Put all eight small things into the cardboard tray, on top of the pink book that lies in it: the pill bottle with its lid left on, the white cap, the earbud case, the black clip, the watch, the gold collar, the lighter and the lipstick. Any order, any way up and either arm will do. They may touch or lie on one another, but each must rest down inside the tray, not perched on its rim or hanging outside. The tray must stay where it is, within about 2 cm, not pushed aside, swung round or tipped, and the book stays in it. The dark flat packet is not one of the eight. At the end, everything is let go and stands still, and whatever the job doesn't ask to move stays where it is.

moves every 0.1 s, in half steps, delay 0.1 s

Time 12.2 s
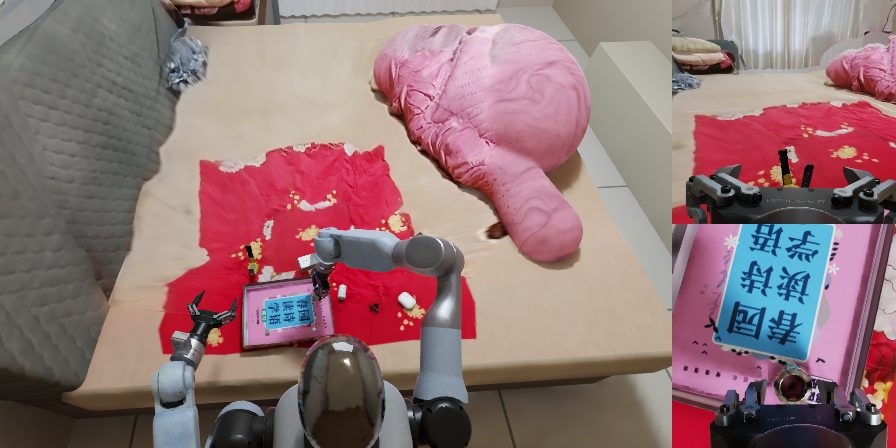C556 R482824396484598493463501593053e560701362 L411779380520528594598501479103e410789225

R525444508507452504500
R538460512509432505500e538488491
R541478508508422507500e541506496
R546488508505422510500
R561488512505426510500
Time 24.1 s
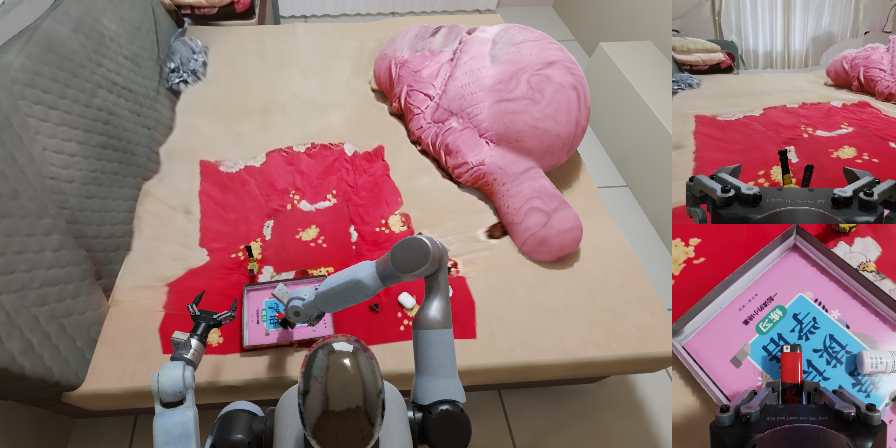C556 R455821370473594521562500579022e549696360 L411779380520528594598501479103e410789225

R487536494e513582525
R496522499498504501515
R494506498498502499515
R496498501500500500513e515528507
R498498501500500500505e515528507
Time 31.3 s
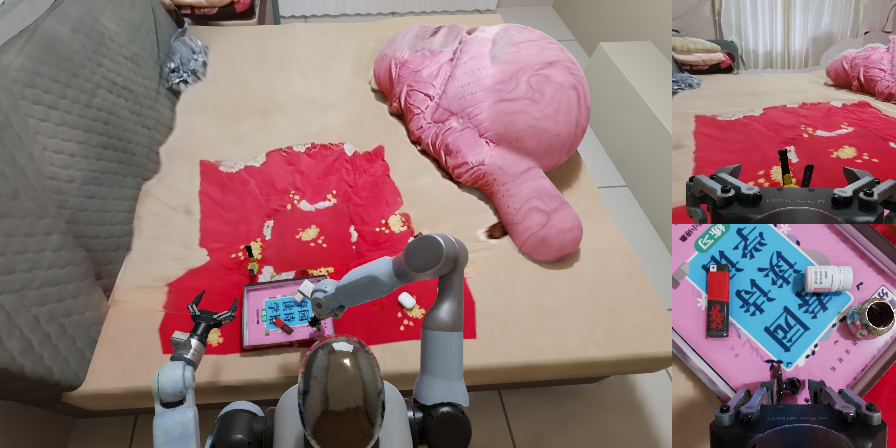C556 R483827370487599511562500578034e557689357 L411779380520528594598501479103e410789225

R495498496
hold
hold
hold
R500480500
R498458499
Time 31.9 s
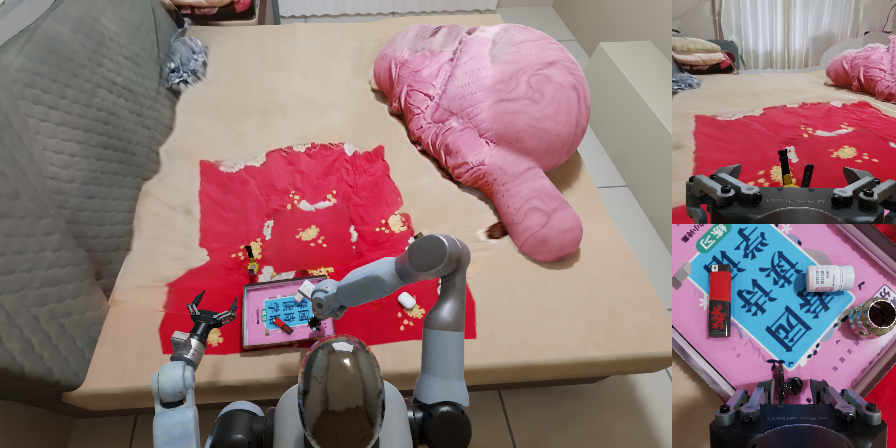C556 R483827369486598511562500578037e561690357 L411779380520528594598501479103e410789225

R521436506501502502500
R549428511505504506500e586464466
R587450516510510514500e627476453
R609476514515512519500
R629494508514512517510
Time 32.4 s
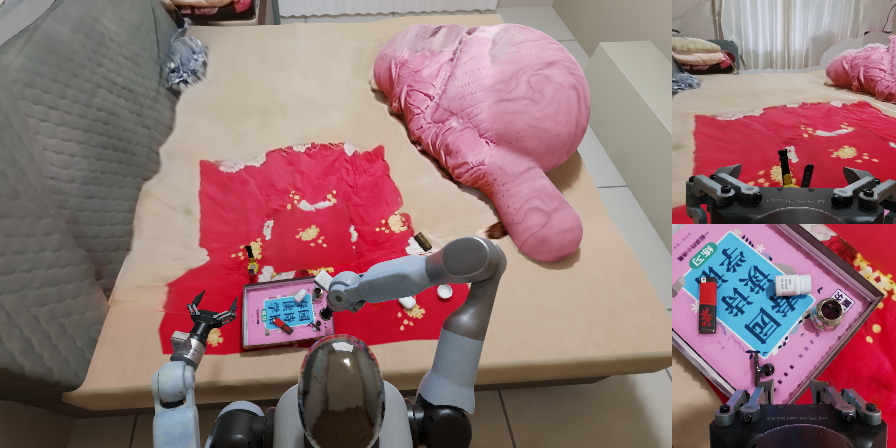C556 R494813374480596518566500575037e579684349 L411779380520528594598501479103e410789225

R626496505512512516510
R627498509509510513518
R626500511508508509513e616516395
R629500516508508509519e601516389
R629502516506508508513
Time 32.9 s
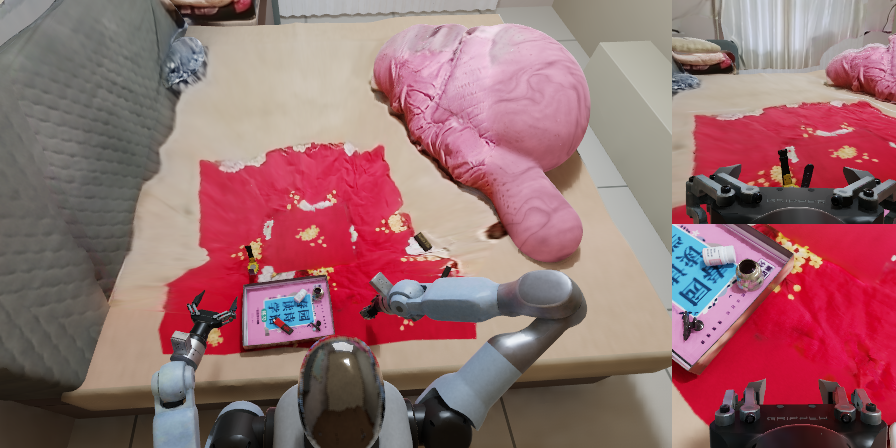C556 R527812378470591530571500570057e614688326 L411779380520528594598501479103e410789225

R632504519506508506514
R632504526506508506508
R620506524505508506505e541524406
R609506525505508506500e518500434
R583506521506504502500
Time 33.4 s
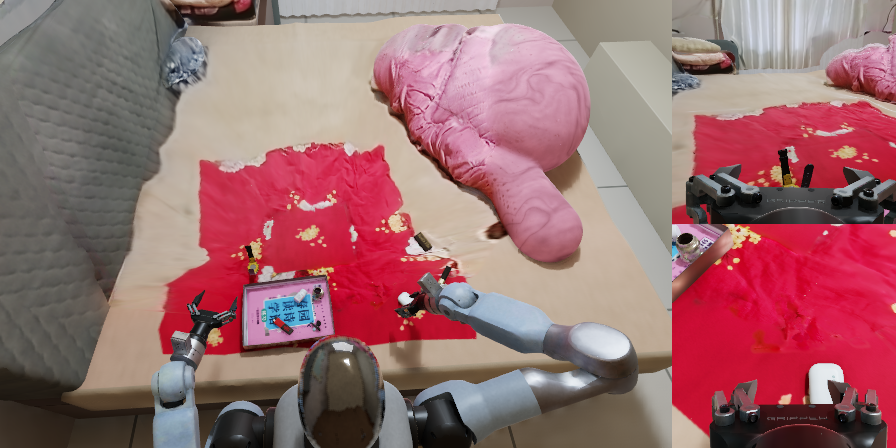C556 R557814382466587535574501568073e631696299 L411779380520528594598501479103e410789225

R562510517
R529504509e494486498
R513500506e494486505
hold
hold
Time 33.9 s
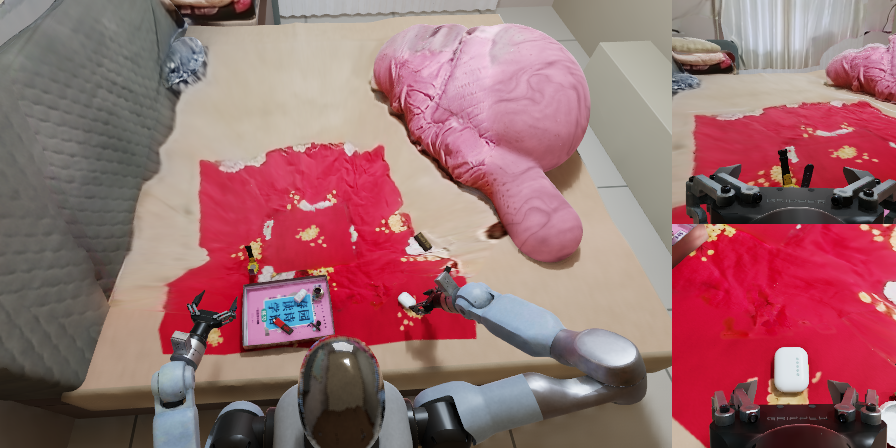C556 R567815384467587537574500567073e631694295 L411779380520528594598501479103e410789225

hold
R495522509
R486542519
R480558525
R477562528
R483552520
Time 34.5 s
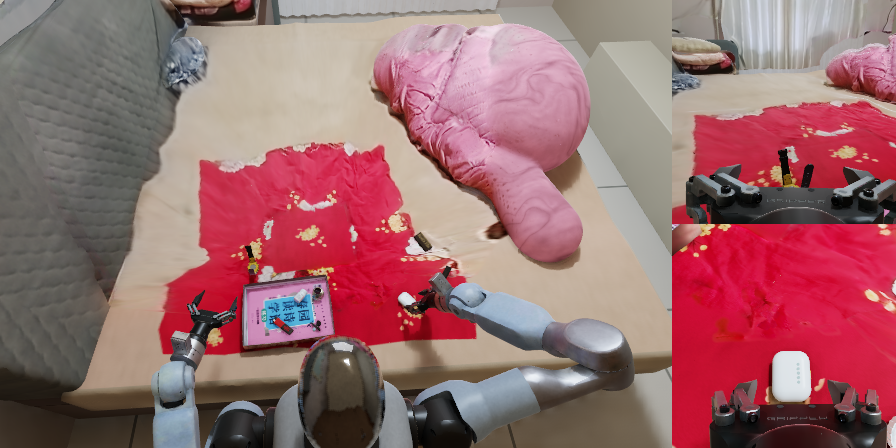C556 R564823388466586537575500566073e631699303 L411779380520528594598501479103e410789225

R488538513
R495518509500502500460
R498506506500502500460
R499500504500500500460
R499498504500500500460
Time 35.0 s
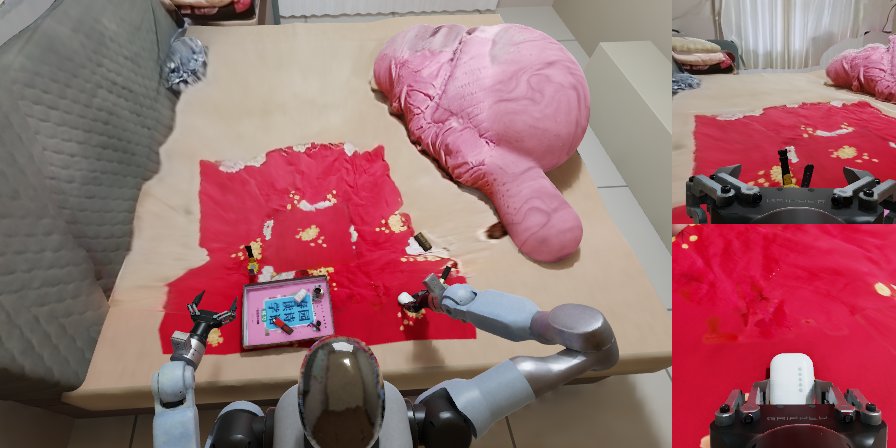C556 R562830390467587537575501566045e628701312 L411779380520528594598501479103e410789225

R499498502500500500460
R499498502502500501460
hold
hold
hold
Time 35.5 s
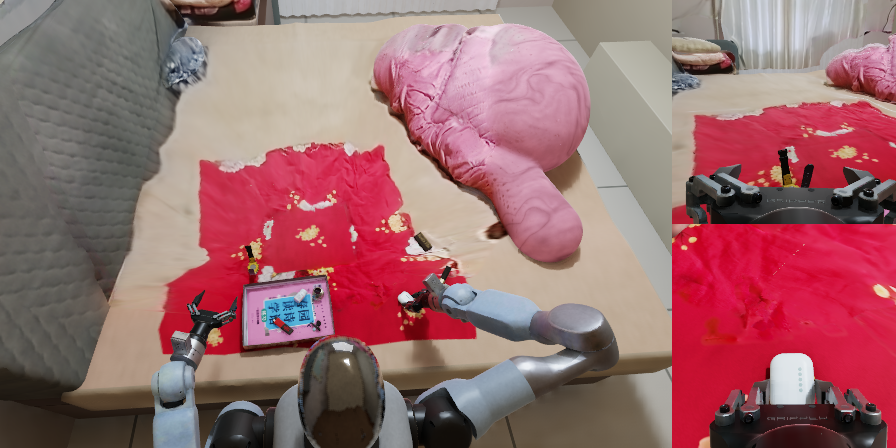C556 R562829391467586538575500566045e628700312 L411779380520528594598501479103e410789225

hold
R492480500
R484460499
R439448502499498502490
R401448503499496502490
R368456502500490500490
R361470497500490500490
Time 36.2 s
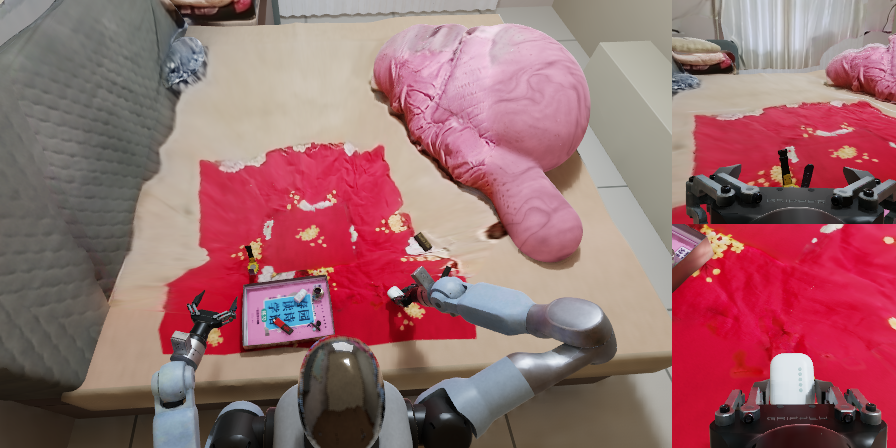C556 R548819392466586537575501567045e624696316 L411779380520528594598501479103e410789225

R356480498500490500490
R356484498500492500490
R356486500500492500490e421502589
R356490500499492502490e419512582
R358494505499492502490
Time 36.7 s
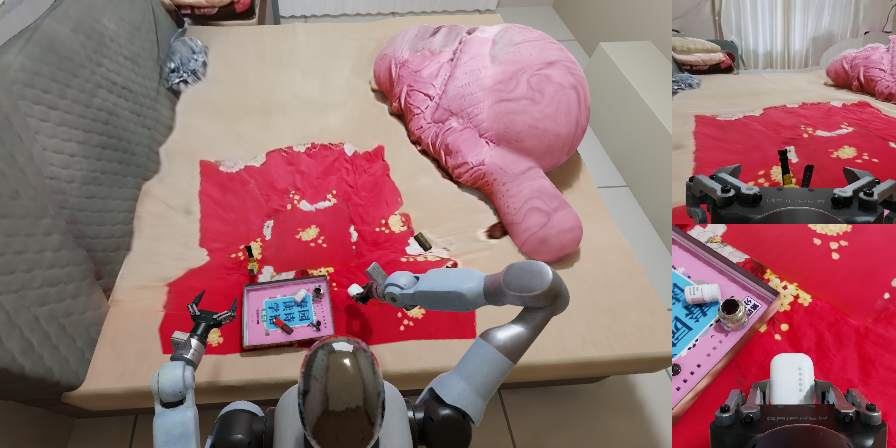C556 R513814392464587535570500571045e605691338 L411779380520528594598501479103e410789225

R358494507500492500490
R357496509502494501490
R357496509502494501490
R360500507500494500490
R359502511499494502490e401544545
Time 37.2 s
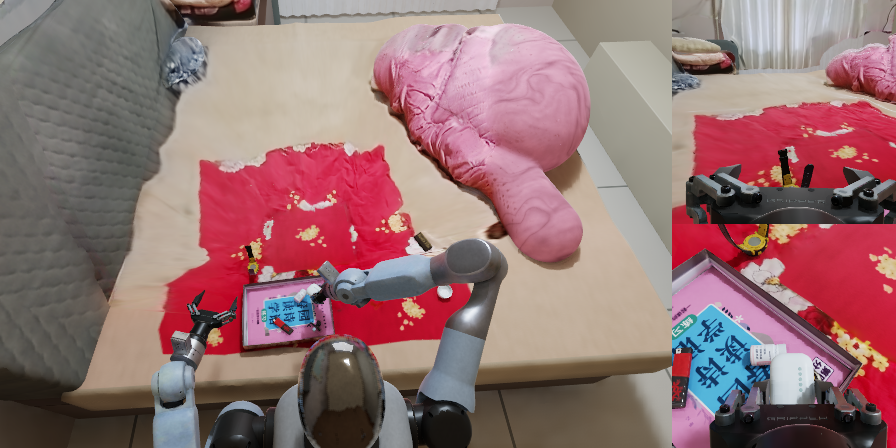C556 R478814392462587532566500575045e578694355 L411779380520528594598501479103e410789225

R365508511501494502490e408558541
R369514510499496502490
R415538505
R460560509e471576520
R496562507e504578516
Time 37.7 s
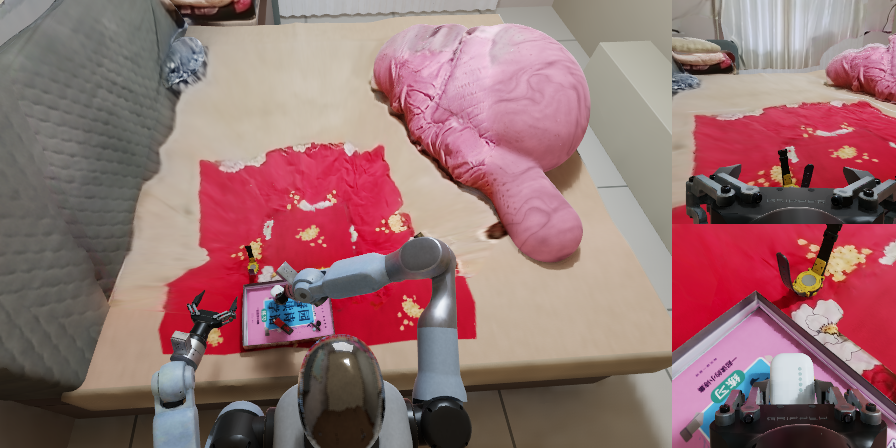C556 R449819393460586531562500578045e556705363 L411779380520528594598501479103e410789225

R496548499
R497520503499500502515
R498508501500500500515
R499502502500500500513e510522501
R499502502500500500505e512522502
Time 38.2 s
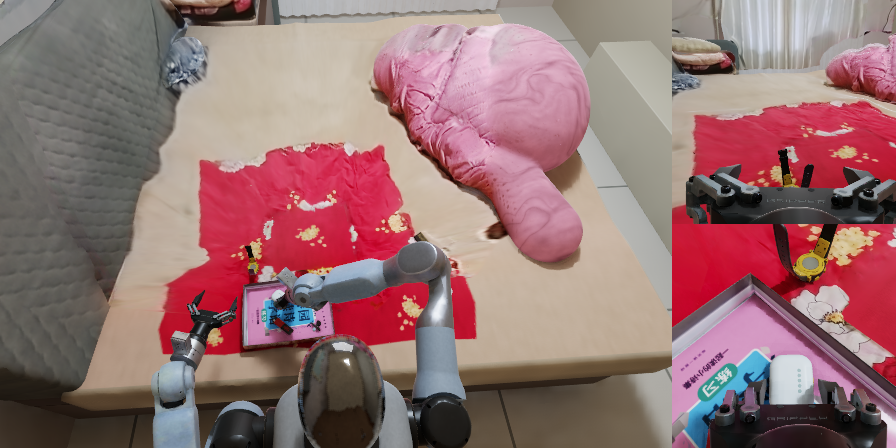C556 R449827394460587531562501578054e556714365 L411779380520528594598501479103e410789225

hold
hold
hold
hold
hold
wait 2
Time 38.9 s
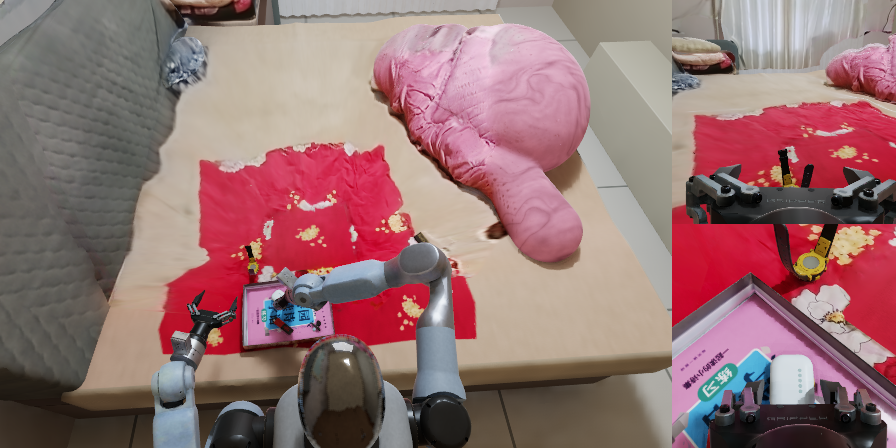C556 R449827394460587531562501578058e558716365 L411779380520528594598501479103e410789225

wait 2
R500476500
R500454500
R539438502499500498500
R580440499495500494500
R615456501491502489500
R623470496486502485500
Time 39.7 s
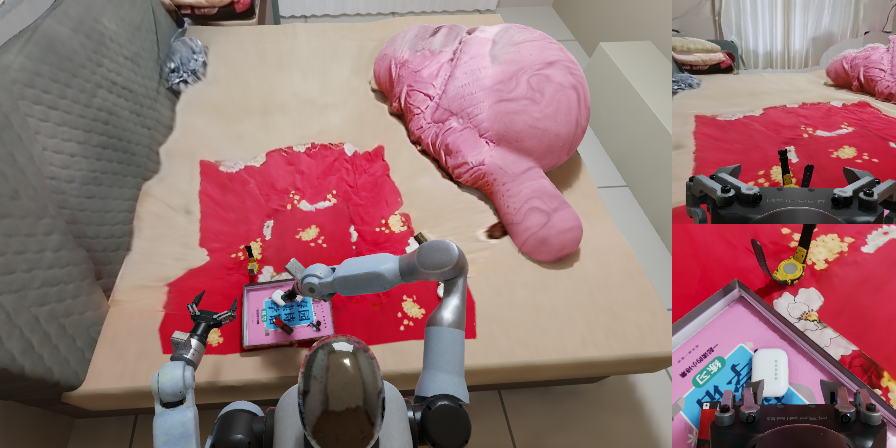C556 R460816395464589529563500578058e567708362 L411779380520528594598501479103e410789225

R630482498484502483500
R630484500487504481500e546426460
R632490500487504481500e536422459
R637488504487502481500
R641492505488502486507
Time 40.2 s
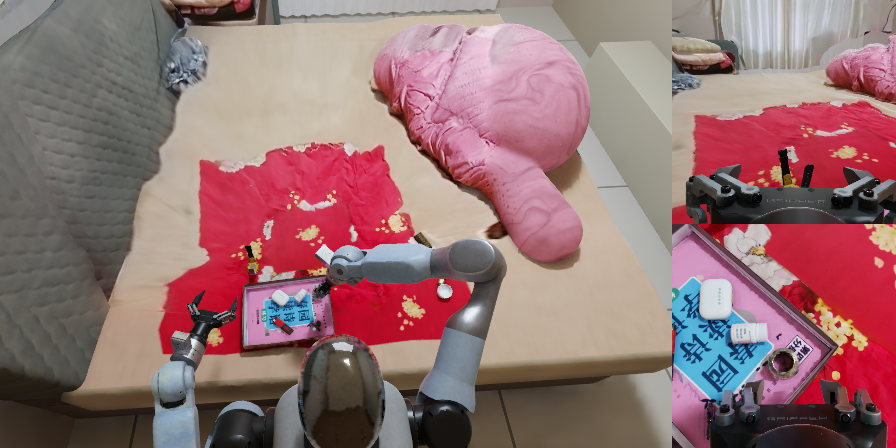C556 R489812394477595519564501577058e581695354 L411779380520528594598501479103e410789225

R640492507491502487507e508412446
R642494506493504488508e512428447
R641496505495504490505
R641498503494502492506
R640500501492502491500e522470461
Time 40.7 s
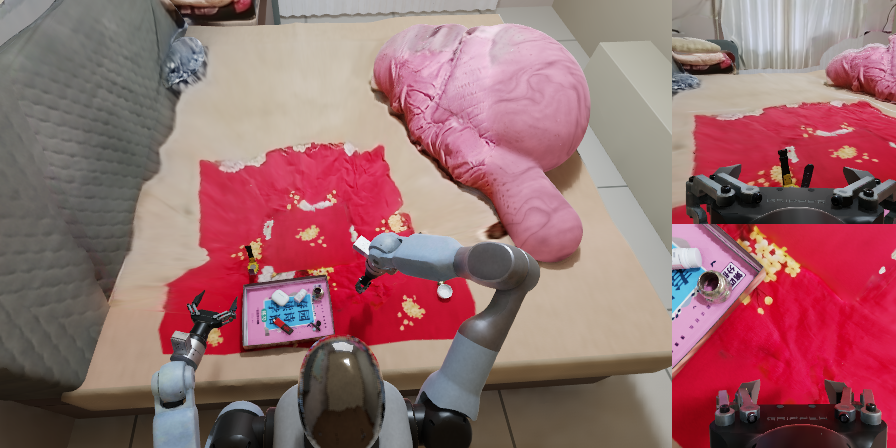C556 R527810396488599510565501576067e588678341 L411779380520528594598501479103e410789225

R639500505494504492506e519472466
R641498510494504492500
R641502505494504492505
R638504507496504493500
R636506506495504494500e504490487
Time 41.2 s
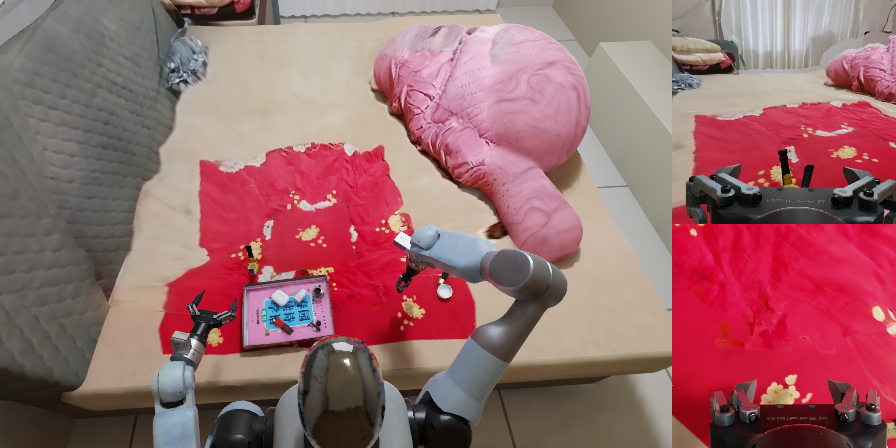C556 R562811396495600504566500575074e595674333 L411779380520528594598501479103e410789225

R638508507495504494500e493490496
R634508507496502493500
R620512505497502495500
R584516505e492506514
R558516503499502498500e477502520
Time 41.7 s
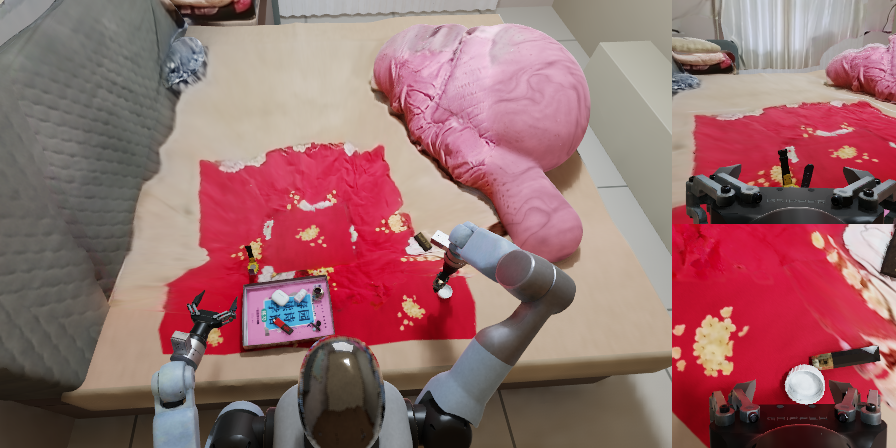C556 R592814397499600501567500574075e598674332 L411779380520528594598501479103e410789225

R529508501
R513502500
hold
hold
R498502499499518502500
R496504499499534502500
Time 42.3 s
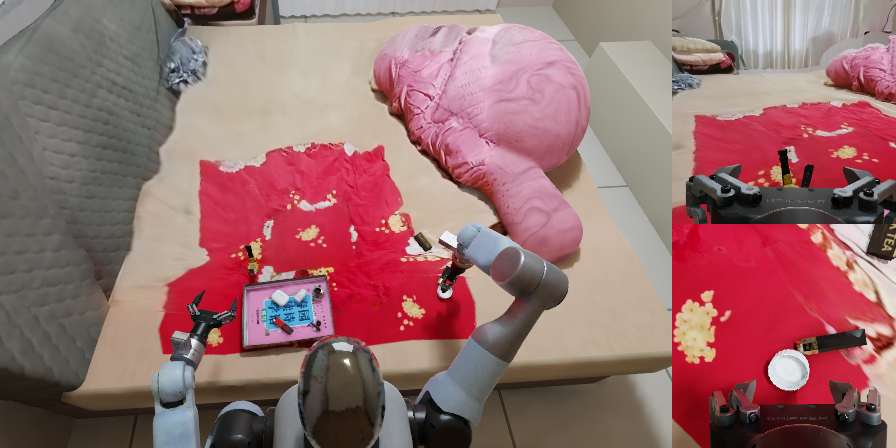C556 R598815398500600500569500572075e595675334 L411779380520528594598501479103e410789225

R498526499500542500500e482506519
R496544499500544500500e471514533
R504556493497524497500
R506556494498506499500
R500542500
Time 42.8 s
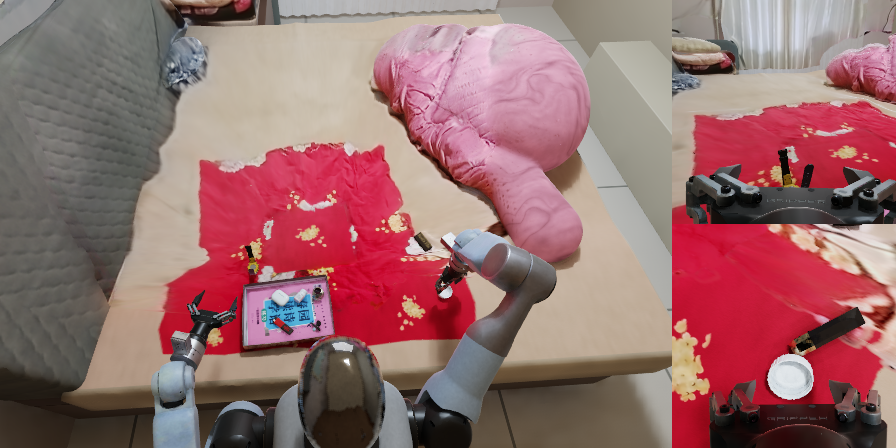C556 R598824397500600500587500550075e592678339 L411779380520528594598501479103e410789225

R498530499e462510530
R498514501500500500460e449498529
R505504497499500498460
R504502499501500498460
R500502500500500500460e490500505
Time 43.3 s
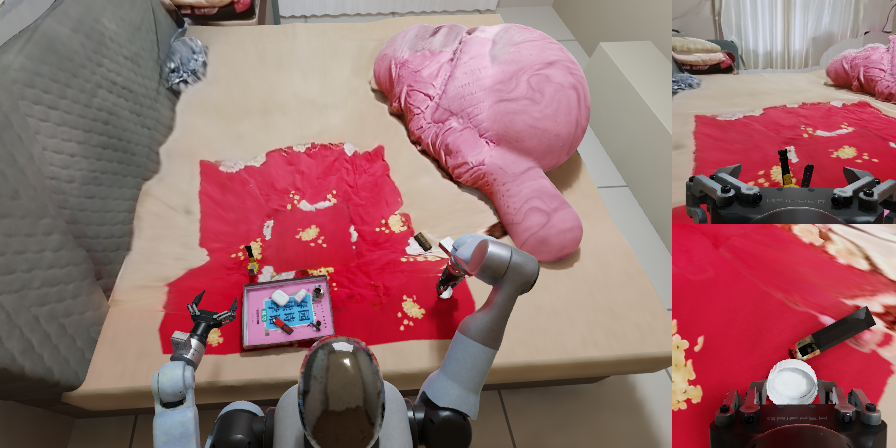C556 R597829397499600500587501550050e587680344 L411779380520528594598501479103e410789225

R499500498498500499460
R501500498498500499460
R501500498
hold
hold
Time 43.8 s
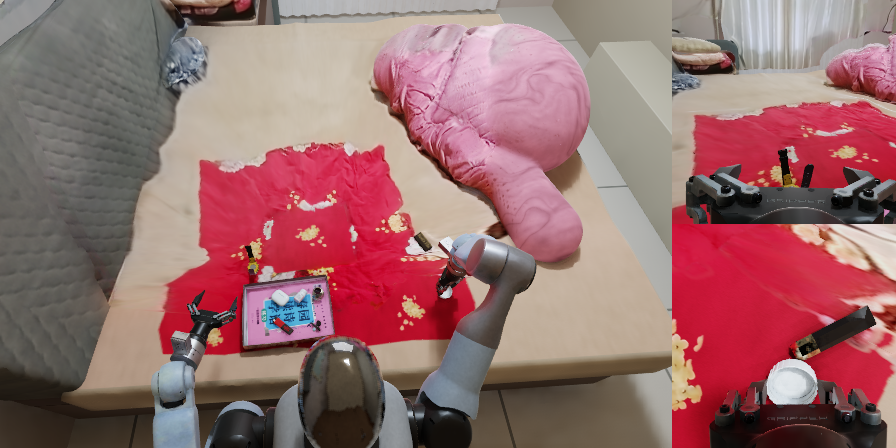C556 R597829397500600500587500550050e585680344 L411779380520528594598501479103e410789225

R494480498500496500490
R490460499500494500490
R459448498500474500490
R431450492499456498490e443454489
R405458488496444499490e435458493
R402466485497438497490
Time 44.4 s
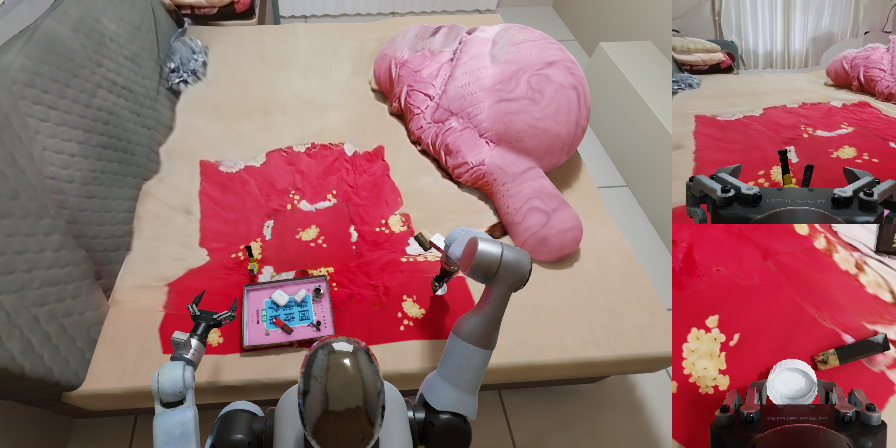C556 R588819397501600499573500568050e579672342 L411779380520528594598501479103e410789225

R400476486497438497490
R396480485497436497490e478480489
R396484485497436497490e495486490
R391486486498438499490
R391488486499436498490
